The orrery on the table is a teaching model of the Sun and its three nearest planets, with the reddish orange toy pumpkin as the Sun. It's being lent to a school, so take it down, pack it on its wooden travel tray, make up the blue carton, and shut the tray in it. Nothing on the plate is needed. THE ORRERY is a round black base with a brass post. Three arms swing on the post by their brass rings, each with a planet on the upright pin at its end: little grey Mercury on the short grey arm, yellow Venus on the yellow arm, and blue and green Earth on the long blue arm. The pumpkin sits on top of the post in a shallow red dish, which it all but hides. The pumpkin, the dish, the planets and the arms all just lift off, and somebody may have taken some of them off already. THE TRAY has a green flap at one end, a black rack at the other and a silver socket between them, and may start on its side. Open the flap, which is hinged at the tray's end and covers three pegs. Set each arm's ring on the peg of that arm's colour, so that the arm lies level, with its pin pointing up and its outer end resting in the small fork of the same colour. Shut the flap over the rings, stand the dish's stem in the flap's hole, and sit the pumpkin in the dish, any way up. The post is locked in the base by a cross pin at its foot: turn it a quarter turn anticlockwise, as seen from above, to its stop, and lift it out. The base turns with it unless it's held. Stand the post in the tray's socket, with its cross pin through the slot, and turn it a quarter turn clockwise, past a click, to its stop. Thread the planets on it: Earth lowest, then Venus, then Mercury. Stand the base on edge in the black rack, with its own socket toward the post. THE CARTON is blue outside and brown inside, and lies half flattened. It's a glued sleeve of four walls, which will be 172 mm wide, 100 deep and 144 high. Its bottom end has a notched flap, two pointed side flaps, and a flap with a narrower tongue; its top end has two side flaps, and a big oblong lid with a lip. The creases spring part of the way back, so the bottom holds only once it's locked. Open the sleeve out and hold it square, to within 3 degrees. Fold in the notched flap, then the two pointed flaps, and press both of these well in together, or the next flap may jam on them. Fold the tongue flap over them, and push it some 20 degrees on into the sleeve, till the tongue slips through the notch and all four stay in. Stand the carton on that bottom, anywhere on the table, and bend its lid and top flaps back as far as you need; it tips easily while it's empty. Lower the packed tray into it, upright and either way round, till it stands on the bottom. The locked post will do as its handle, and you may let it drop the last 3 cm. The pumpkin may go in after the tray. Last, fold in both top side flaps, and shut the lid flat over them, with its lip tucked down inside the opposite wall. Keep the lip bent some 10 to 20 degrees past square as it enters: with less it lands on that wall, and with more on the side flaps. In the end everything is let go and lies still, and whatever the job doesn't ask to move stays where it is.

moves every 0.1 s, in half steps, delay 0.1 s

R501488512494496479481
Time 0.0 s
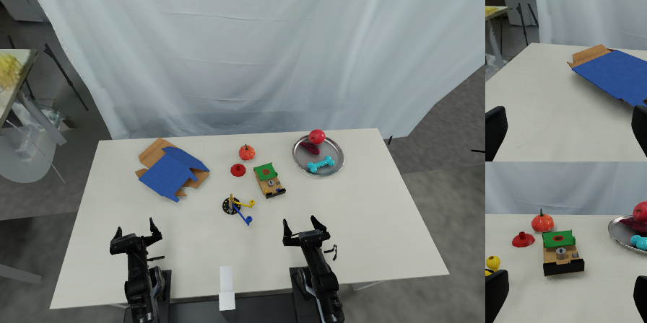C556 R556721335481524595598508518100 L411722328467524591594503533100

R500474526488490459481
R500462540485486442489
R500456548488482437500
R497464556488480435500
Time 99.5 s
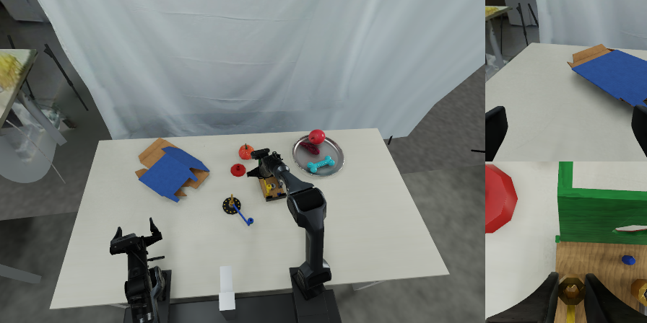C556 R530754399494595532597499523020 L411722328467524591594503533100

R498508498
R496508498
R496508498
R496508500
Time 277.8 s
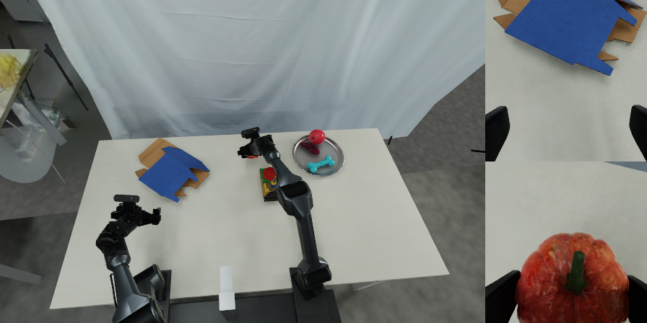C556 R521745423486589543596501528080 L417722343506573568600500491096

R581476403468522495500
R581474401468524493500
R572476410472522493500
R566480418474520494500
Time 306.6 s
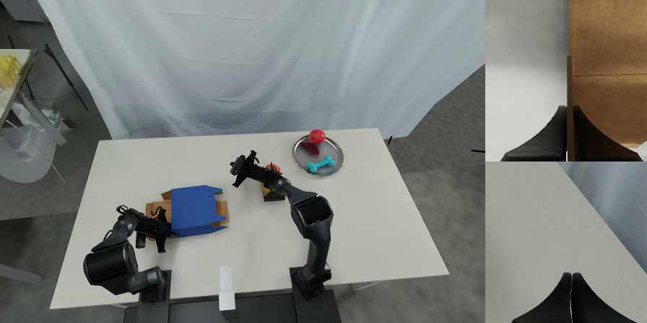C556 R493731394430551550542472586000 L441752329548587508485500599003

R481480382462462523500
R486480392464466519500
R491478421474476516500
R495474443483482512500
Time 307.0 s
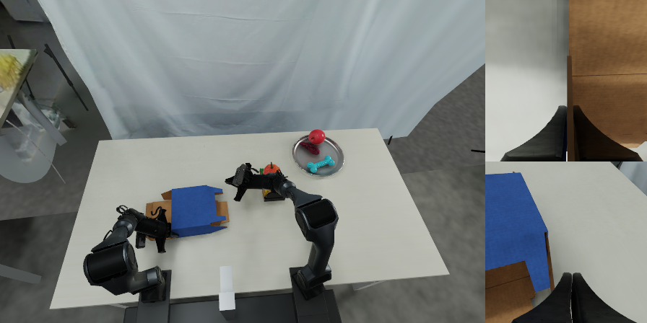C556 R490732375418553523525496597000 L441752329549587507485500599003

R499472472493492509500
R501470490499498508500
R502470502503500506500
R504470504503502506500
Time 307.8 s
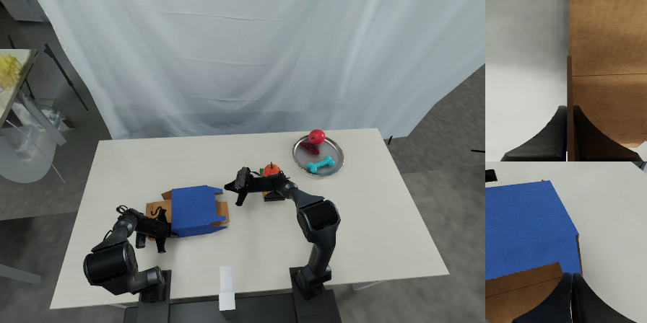C556 R489730371416551517521501598000 L441752329549587507485500599003

R500490504
R500496504
R500496504
R500496502
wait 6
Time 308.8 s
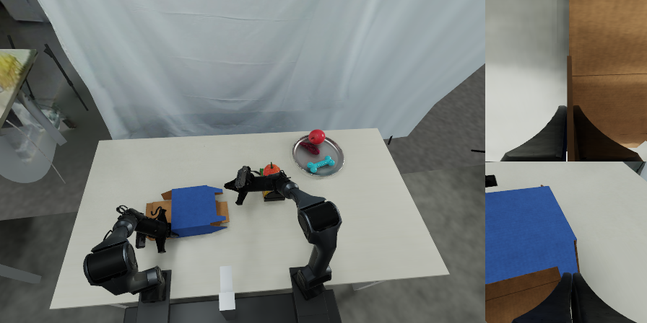C556 R489729371415550518521500598000 L441752329549587507485500599003

R481516510 L502500502496502500498
R462534519 L502500504492502499498
R452554518 L502500502492500499498
R453570514 L502502500494500499498
R461578505 L502502498
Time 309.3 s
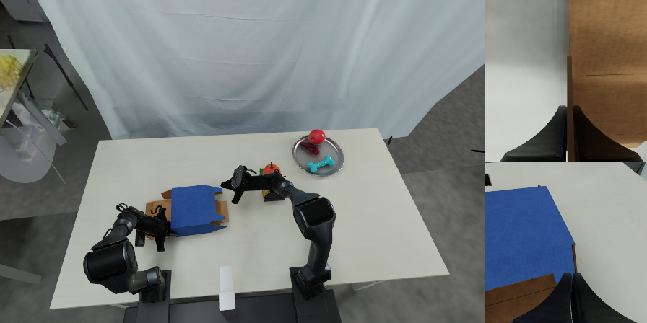C556 R484734373415549518521501598000 L441752330549587506486501599003

R466580499 L502502498
R460576496 L504504498
R453572490 L502504496
R441558487 L502502496
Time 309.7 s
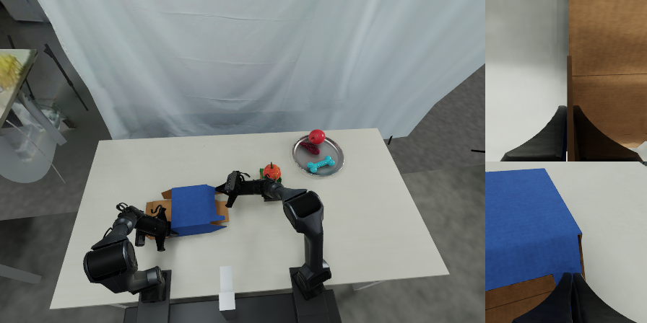C556 R478744374415549519522501597000 L441752330549587506486502599003

R431548484 L502502496
R449532485 L502502496
R469522487
R506512497
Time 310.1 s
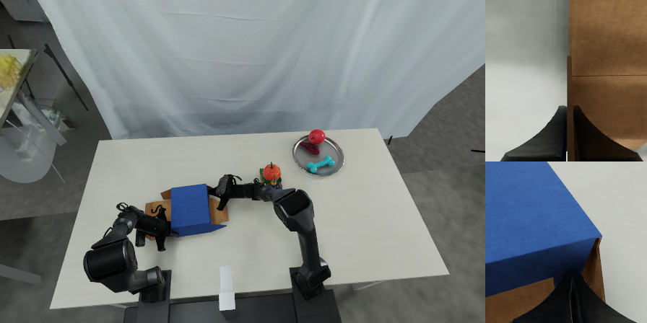C556 R471749374415549520524501597000 L441752330549587505484503599003

R532504507
R544500522
R551496539
R535494559
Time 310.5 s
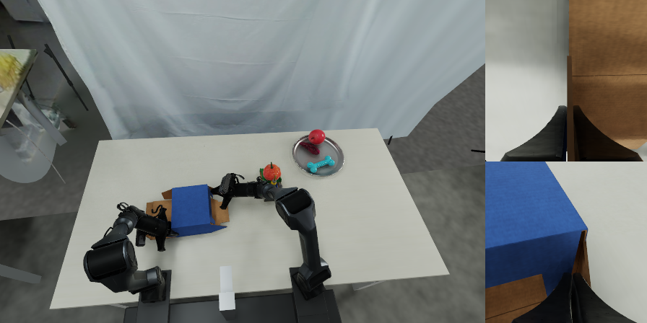C556 R477748377416550520523500597000 L441752330549587505486502599003

R519500574
R506528547
R501550512
R499564490
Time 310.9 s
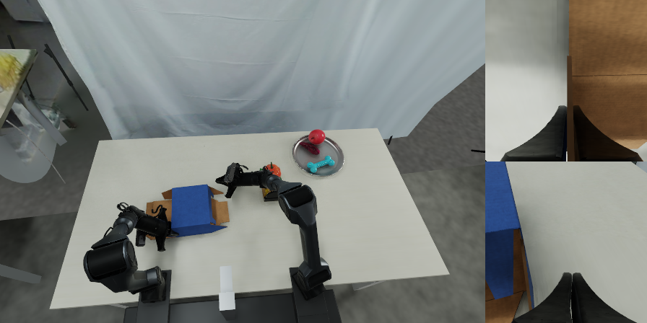C556 R479749387416550520523500597000 L441752330549587505486502599003

R495564486
R496546453
R497530421
R485518404
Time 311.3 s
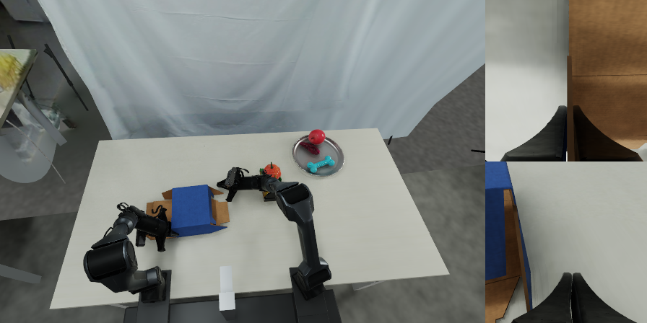C556 R480756383416551520523501597000 L441752330549587505486502599003

R467504401
R443500420
R425504437502496502500
R440504454
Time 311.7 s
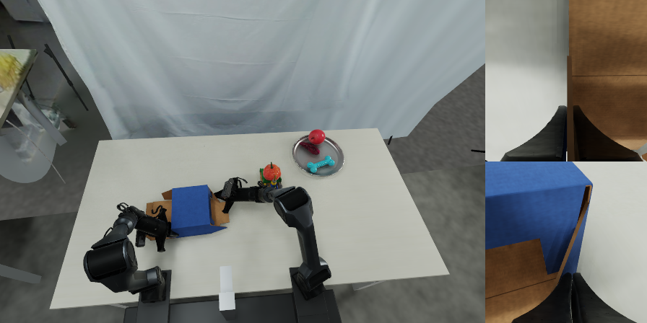C556 R474756373416550521525501597000 L441752330549587504486503599003

R457504462500492500500
R501494466500492500500
R533484467500494500500
R556476463500494500500
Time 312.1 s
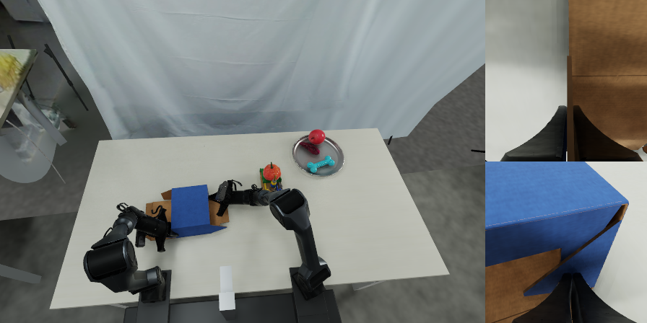C556 R472754369416549520524501597000 L441752330549587504486503599003

R567472468500494500500
R561480447
R549486422
R537492399
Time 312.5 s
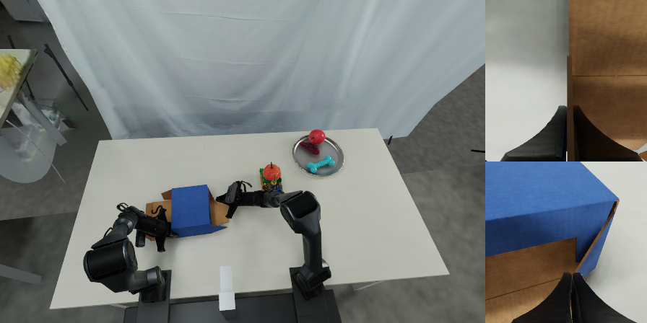C556 R483749361415549519522501597000 L441752330549587504486503599003

R530494392
R526492390
R522492388
R524492390
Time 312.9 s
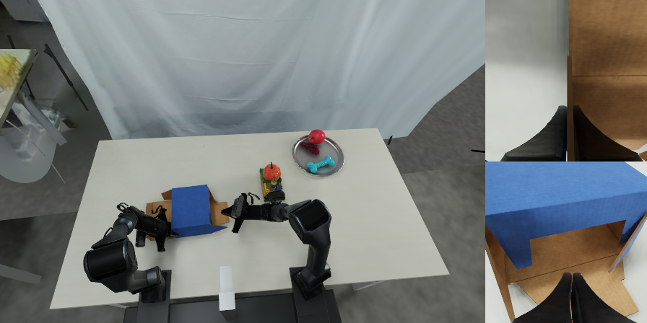C556 R487747346415549519522501598000 L441752329549587504486503599003

R524494390
R509516423
R494540453
R482554476
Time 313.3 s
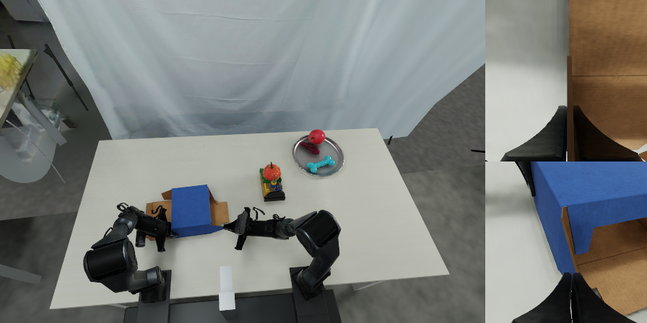C556 R489747334415548518521500598000 L441752329549587504486503599003

R481562484
R481546514
R480528544
R464512561
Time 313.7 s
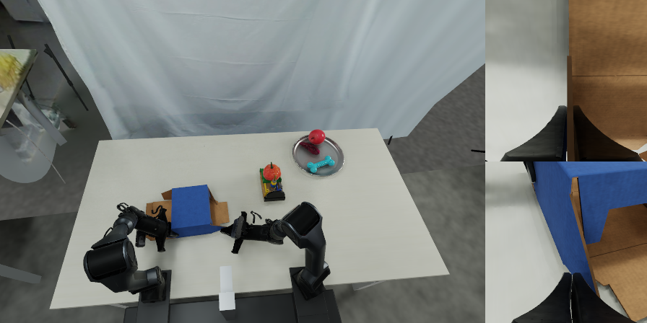C556 R485754336415548520522500597000 L441752330549587504486503599003

R457512558
R440512539
R430512522
R447512505
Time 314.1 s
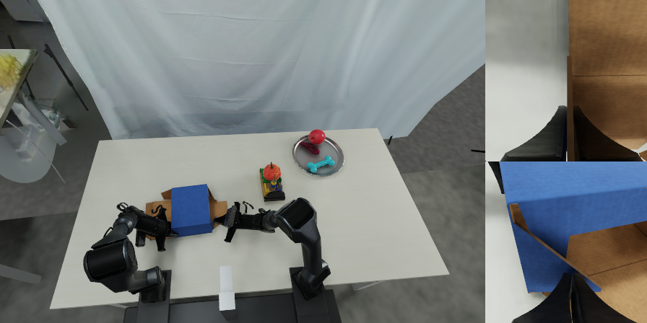C556 R477754345415548519522499598000 L441752330548587505485502599003

R470512497 L502500496
R516512505496500498540
R547512516498498498540
R559514532498490498540
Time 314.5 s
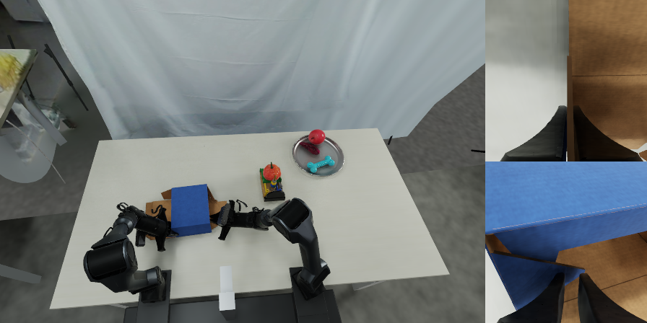C556 R476754348415549521523499597030 L441752330549587505486502599003

R563516534498478498540
R539520540496460498540
R514518547498444498531
R474516522496456498514
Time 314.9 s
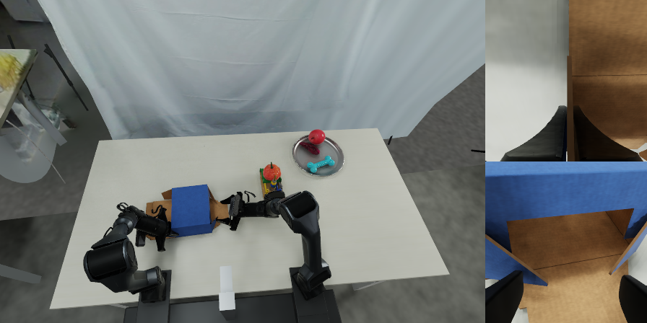C556 R483755358413548508508498600086 L441752330549587505486502599003

R444514493494474497500
R424512475494490497500
R412512470496494498500
R438514472494496497500
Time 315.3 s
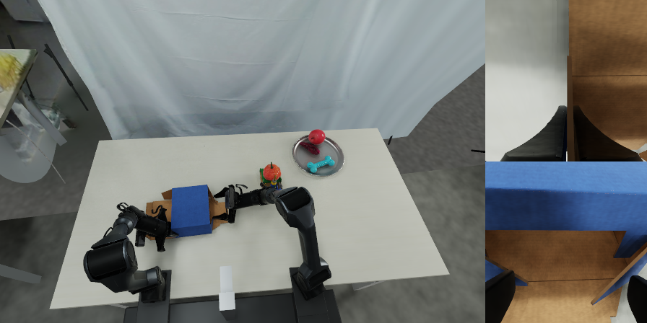C556 R474755360413549499498498600090 L441752330548587504487502599003

R464516475494496497500
R484516478496496498500
R488516479
R488516479
